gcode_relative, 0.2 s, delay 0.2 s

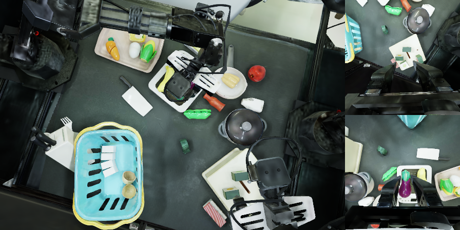R 4 11 109, 43 -20 -88, -40 -92 1, 27. L 225 223 228, -19 -10 -98, -46 89 0, 49. Camera 163 30 750, -13 -4 -99, -26 96 -1

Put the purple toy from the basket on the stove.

T1 G91 G1 X-0.6 Y-0.5 Z-8.8 A0.0 B0.0 C0.0 S15.3
T2 G91 G1 X0.0 Y0.0 Z0.0 A0.0 B0.0 C0.0 S49.5
